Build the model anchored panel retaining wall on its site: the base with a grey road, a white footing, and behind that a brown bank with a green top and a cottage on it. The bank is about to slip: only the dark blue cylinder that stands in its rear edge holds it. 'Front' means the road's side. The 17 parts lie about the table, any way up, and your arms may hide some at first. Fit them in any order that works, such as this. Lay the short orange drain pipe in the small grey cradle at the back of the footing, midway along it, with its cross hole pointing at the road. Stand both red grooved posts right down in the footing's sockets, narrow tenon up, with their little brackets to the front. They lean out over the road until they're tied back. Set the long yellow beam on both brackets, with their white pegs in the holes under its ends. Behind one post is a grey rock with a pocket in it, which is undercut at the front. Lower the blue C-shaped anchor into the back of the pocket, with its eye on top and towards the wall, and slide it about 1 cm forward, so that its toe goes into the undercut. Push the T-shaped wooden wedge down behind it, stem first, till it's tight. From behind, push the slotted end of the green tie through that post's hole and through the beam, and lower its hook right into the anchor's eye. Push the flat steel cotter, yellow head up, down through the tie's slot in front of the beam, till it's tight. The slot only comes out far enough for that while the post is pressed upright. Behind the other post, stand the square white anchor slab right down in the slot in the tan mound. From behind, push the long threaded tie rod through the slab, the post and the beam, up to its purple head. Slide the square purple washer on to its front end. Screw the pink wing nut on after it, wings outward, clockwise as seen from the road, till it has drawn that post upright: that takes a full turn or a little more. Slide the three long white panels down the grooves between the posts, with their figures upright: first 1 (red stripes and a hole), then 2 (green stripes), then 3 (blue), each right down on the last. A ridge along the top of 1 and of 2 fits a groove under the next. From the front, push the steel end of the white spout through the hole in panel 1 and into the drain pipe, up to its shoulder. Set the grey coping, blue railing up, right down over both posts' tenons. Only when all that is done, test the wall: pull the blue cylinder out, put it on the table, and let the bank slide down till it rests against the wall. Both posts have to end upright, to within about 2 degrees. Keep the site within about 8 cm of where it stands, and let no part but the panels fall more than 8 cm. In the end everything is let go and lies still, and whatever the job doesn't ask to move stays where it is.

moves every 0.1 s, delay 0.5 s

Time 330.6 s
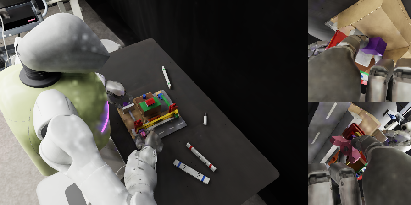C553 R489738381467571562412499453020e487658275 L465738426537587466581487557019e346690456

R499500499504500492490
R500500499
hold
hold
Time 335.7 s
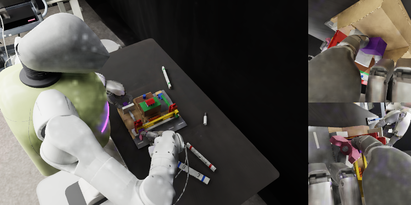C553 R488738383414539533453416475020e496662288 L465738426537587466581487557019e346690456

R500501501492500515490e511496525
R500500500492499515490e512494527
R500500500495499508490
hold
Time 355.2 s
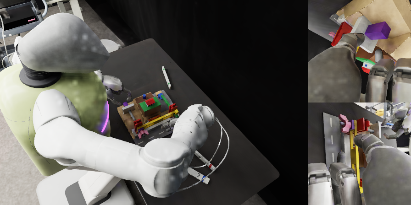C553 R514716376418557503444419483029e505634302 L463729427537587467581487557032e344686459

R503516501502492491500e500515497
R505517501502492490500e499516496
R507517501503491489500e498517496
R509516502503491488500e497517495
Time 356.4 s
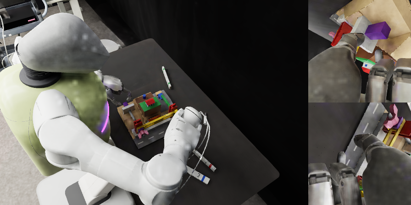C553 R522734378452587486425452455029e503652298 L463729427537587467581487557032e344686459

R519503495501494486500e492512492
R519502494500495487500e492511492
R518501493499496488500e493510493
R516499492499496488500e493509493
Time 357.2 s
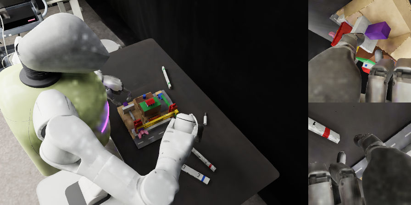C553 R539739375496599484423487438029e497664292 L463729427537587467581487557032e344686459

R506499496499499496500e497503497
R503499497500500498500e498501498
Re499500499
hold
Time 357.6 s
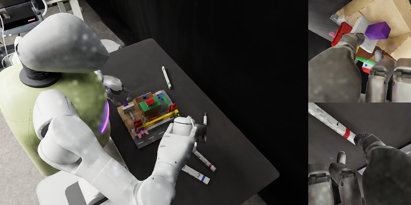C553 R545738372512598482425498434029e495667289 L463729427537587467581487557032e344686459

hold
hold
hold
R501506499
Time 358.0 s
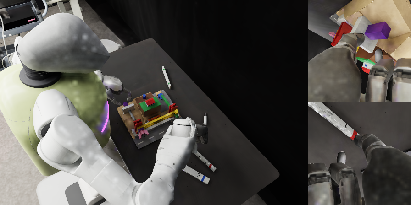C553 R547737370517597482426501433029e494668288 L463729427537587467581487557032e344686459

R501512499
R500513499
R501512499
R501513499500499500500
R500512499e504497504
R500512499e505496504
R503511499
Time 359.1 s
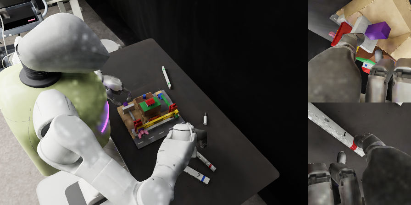C553 R548746369518597482426501432029e494670290 L463729427537587467581487557032e344686459

R500503500e503496501
Re503495501
R502499500501500499485
R501500500501500500485
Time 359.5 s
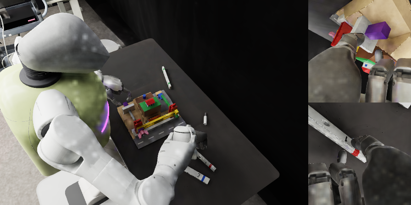C553 R548749369518597481426501432018e495670291 L463729427537587467581487557032e344686459

R500500499500500500494
R499500500500500500494
R500500500500500500494
R500499500
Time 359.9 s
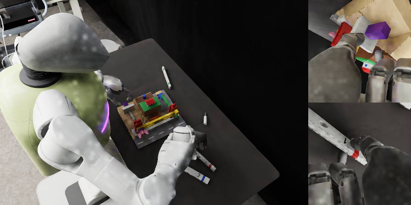C553 R548751369518597481427501432012e495669292 L463729427537587467581487557033e344686459

R500497500
R500493500
R500490500
R500473500
R500457499
R502451499
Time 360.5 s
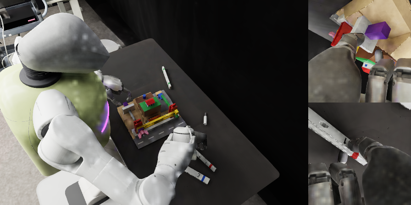C553 R548750369519597482427501432008e495669291 L463729427537587467581487557033e344686459

R501451500
R501451500
R501451499
R501472499
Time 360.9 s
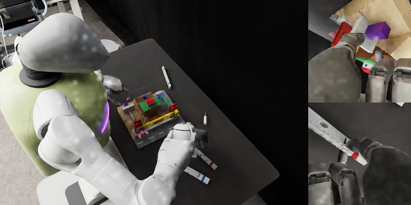C553 R548742369518597482427501432008e495666289 L463729427537587467581487557033e344686459

R500493500
hold
hold
hold
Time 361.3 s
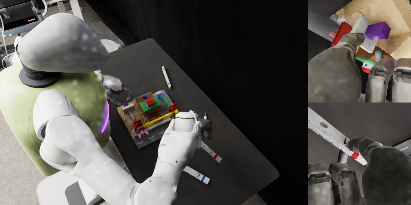C553 R548721369519597482427501432008e495659285 L463729427537587467581487557033e344686459

hold
R497500506500498500494e502500502
R490498521502491499494e505498506
R478496540505482498494e508495511
R466495553506474497494e511491515
R454494558506468496494e513487519
R443495555505463496494e514483521
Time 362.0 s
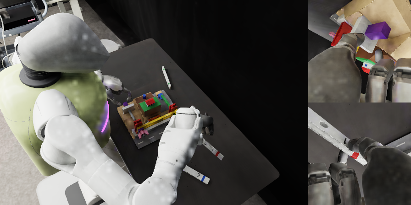C553 R548716369519597482427501432008e495657285 L463729427537587467581487557033e344686459

R436498545503460496494e513480522
R434500531501459496494e511477521
R437504516498461497494e509474520
R446507502496465497494e507475518
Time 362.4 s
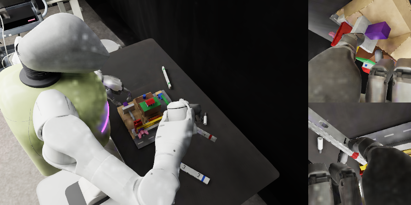C553 R537715387525597495451509413008e499654290 L463729427537587467581487557033e344686459

R457508493495470497494e504477514
R470507490495478498494e502482511
R484504492497487498494e501489506
R495501497499495499494e500495502
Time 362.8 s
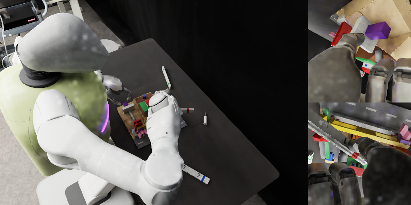C553 R509715403527595514508513401008e504646298 L463729427537587467581487557033e344686459

hold
hold
hold
hold
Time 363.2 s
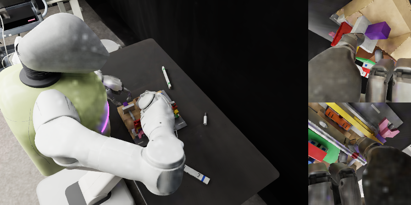C553 R493718401524595518545505411008e506638304 L463729427537587467581487557033e344686459

L511491502503504497500
L521482504506508494500
L524479505507510492500
L524479505508510492500
L514488504505505496500
L504497501
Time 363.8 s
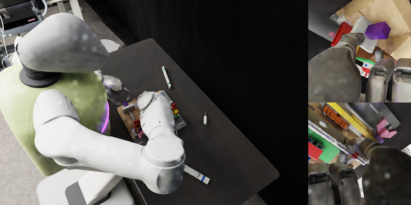C553 R492719400524595518548505412008e506637304 L464728427537587467582486556033e345686460

hold
hold
hold
L503499501500501500500e503501502
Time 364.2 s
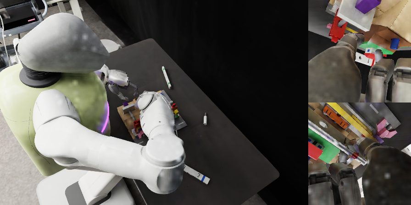C553 R492719400524595518548505412008e506637304 L473720429542586471586473543033e351688463

L513495503501503498500e512503505
L525489506503505496500e523506508
L535482508504506495500e532506512
L540476509504507494500e539504514
L542472509505508494500e542500515
L541469508506508494500e542495515
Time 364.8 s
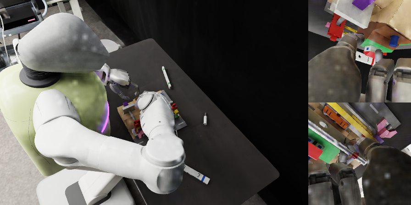C553 R492719400524595518548505412008e506637304 L475720429542586471586472542033e354689464

L536469507506507495500e537492514
L527474505505505496500e529492511
L516483503503503498500e517494506
L505494501e506498502
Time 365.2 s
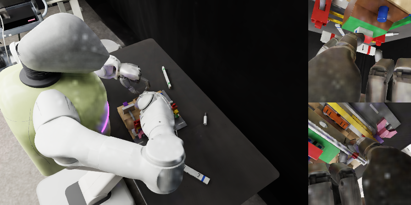C553 R492719400524595518548505412008e506637304 L489712432546584471588463531033e367690469

hold
hold
hold
hold
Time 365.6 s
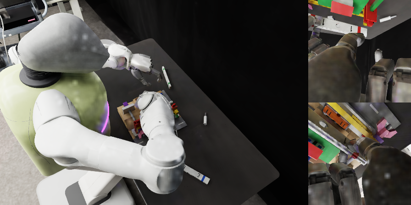C553 R492719400524595518548505412008e506637304 L503701435549583474587456521033e381688474

R499502500499500500495
R499503500498499501495
R499504500497499501495
R499504501497499501495e502483515
R499504500e501479517
R501502501
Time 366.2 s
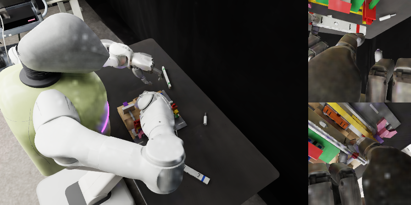C553 R492719400524595518548505412008e506636305 L503700435548583474587456520033e382687474

R500504500
R500504500
R500504500e500488511
R500504500e499486513
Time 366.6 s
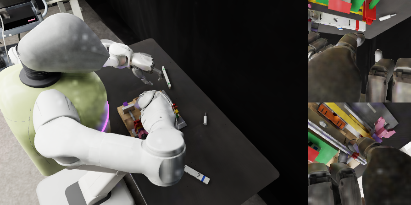C553 R491720400522596515549502413008e506634309 L503700435548583474587456520033e382687474

R500502502
R499502502
R500502501
R501502499e499492507
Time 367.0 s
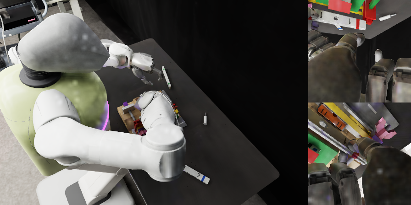C553 R491722400522596514549502413008e506631311 L503700435548583474587456520033e382687474

R501501498e498489508
R502500498
R501501500
R499502502
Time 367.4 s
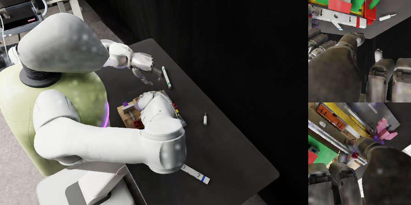C553 R491723401522596514549502413008e506628314 L503700435548583474587456520033e382687474

R499502502e499494509
R499501502e499492511
R500501501
R501501499
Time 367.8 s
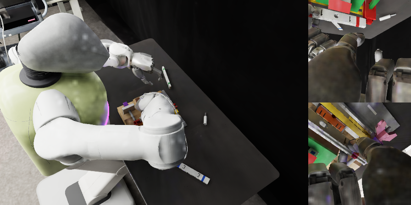C553 R492723400522596515549502413008e506625316 L503700435548583474587456520033e382687474

R501501498
R501501498
R501501500e498493508
R500502501e498492510
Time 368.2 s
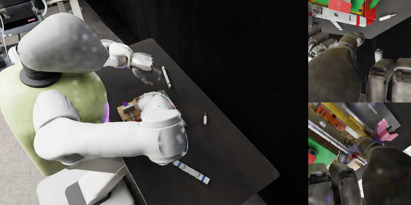C553 R491724401522596514549502413008e506623319 L503700435548583474587456520033e382687474

R500503500
R500504500
R500503500
R500503500
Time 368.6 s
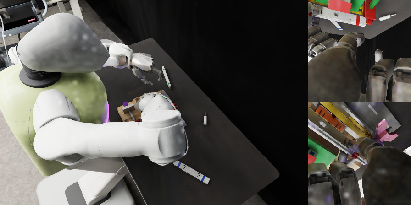C553 R492724400522596515549502413008e506623319 L503700435548583474587456520033e382687474

R500504500e499496509
R500504500e499495510
R500503500
R500504500
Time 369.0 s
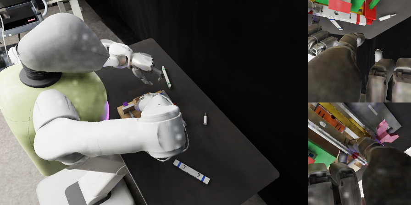C553 R492725400522596514549502413008e505622321 L503700435548583474587456520033e382687474

R500504500
hold
Re499497504
Re499497504
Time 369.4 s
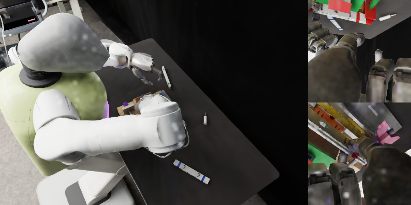C553 R491727400522596515549502413008e505621324 L503700435548583474587456520033e382687474

hold
hold
hold
R500500500500500500514
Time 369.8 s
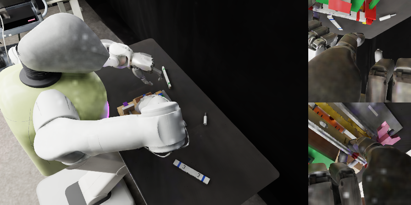C553 R491728400522596514549502413008e505621324 L503700435548583474587456520033e382687474

R500500500500500500508
R500500500500500500505
hold
hold
hold
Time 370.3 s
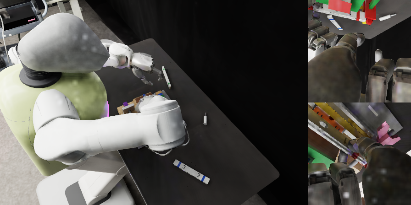C553 R491728400522596515549502413008e505621325 L503700435548583474587456520033e382687474

R501499501500500500510
R502498501500500500510
R499490499499500500506
R496483497
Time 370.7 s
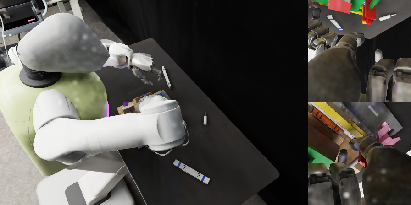C553 R491728400522596515549502413012e505620325 L503700435548583474587456520033e382687474

R496480496
R496480496
R498489498
R499498500
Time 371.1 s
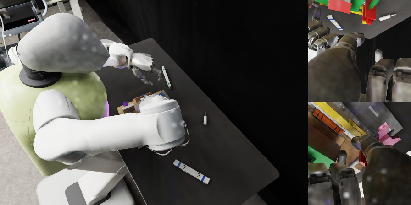C553 R492727400522596514549502413020e505620325 L503700435548583474587456520033e382687474

hold
hold
hold
L506490511505497504500
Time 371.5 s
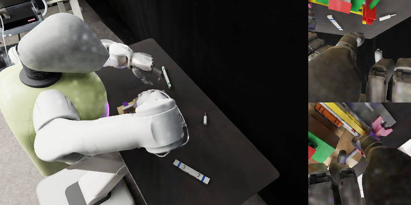C553 R490719399522597514549501413021e503615321 L503700435548583474587456520033e382687474

L511480521510494508500
L513474525511493508500
L513475525511493508500
L513475525511493509500
L513475524511494509500
L508485513506497504500e517483506
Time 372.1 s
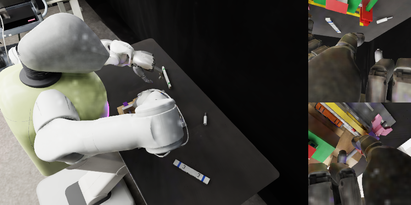C553 R490719399522597514549501413021e503615321 L505698438545587480589459520033e385686475

L503494503e504491505
hold
hold
hold
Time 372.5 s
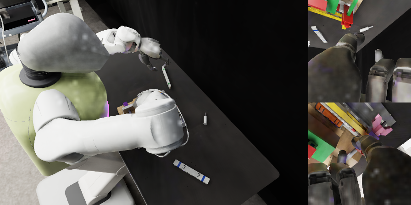C553 R490719399522597514549501413021e503615321 L510688449533594499592468523033e397681477

L503505501500499501500e503500499
L509518503500497504500e508500497
L516536504501496507500e515500495
L520551505503495510500e521500492
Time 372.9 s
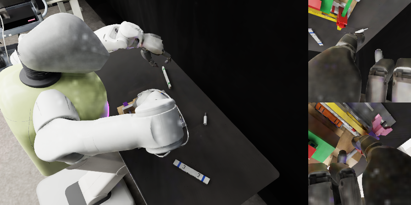C553 R490719399522597514549501413021e503615321 L511685451532595503592469523033e401678478

L520562508505494512500e525499490
L518567512508494513500e528497489
L514568518512493513500e530495487
L510562524516493512500e529494486
L506551530518494510500e527493486
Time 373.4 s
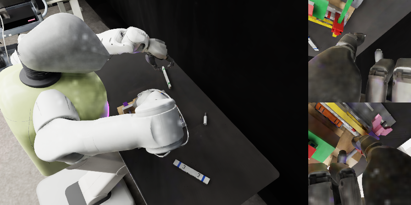C553 R490719399522597514549501413021e503615321 L516697453523597505593476528033e406678477

L504537534518495508500e524493487
L503525534517496506500e520493488
L503514528513497503500e515494491
L502505517508498501500e508496495
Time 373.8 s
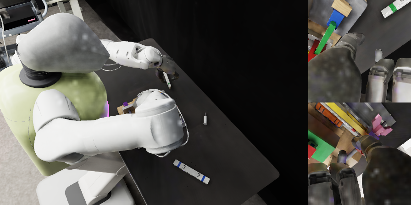C553 R490719399522597514549501413021e503615321 L522726460503598521593490535033e417676472

L501501506503499501500e503499498
hold
hold
hold
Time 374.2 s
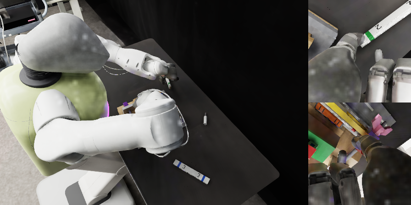C553 R490719399522597514549501413021e503615321 L524741474490589545591491540033e426674467

hold
L500506502500501500495
L500512503500501499495
L500511503
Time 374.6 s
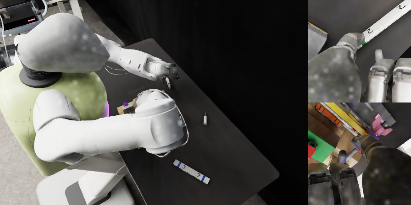C553 R490719399522597514549501413021e503615321 L524742477488587549591490540033e428673465

L501511503
L501511503
L500510501500500500491
L501507501500500500491
L501506501500500500494
L500505501
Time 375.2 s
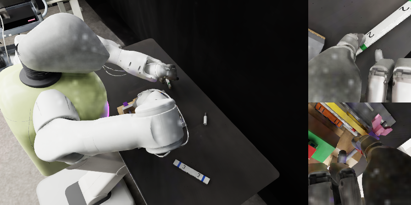C553 R490719399522597514549501413021e503615321 L524746479489587549591489540030e428674465

L500503500
hold
L501500500500500500483
L500500500500500500483
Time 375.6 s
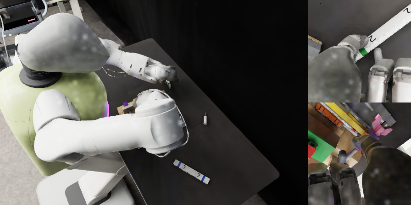C553 R490719399522597514549501413021e503615321 L524750480489586549591489540020e429675463

L500500500500500500494
L500500500500500500494
L500500500500500500494
L501498500
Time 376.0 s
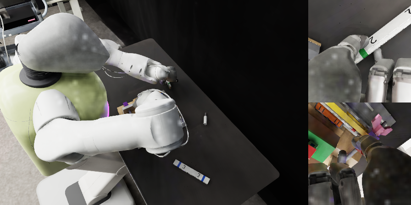C553 R490719399522597514549501413021e503615321 L524751480489586549591489540013e430675462

L501497500
L500493500
L500490500
L500478501
L500467501
L501464502
L500465502
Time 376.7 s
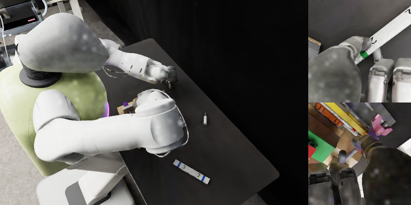C553 R490719399522597514549501413021e503615321 L524750480489586549591490540008e429675463

L500479502
L500494502
hold
hold
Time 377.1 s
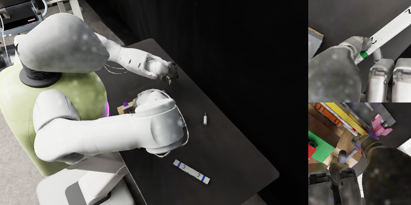C553 R490719399522597514549501413021e503615321 L524740479488587549591490540008e428672466

R505495508504504503500e502506493
R519484526513516508500e506521477
R545470537523531513500e507537460
R574462527526542516500e502544449
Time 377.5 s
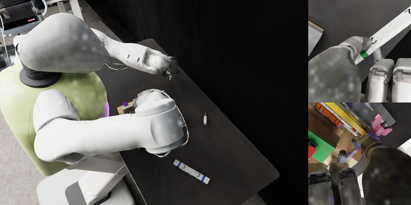C553 R490719399522597514549501413021e503616320 L524733480489586549591489540008e427669469

R594463503525545516500e494543446
R593473480520540512500e488534453
R564485475512527507500e490520470
R525495487504511503500e495507488
R504499498
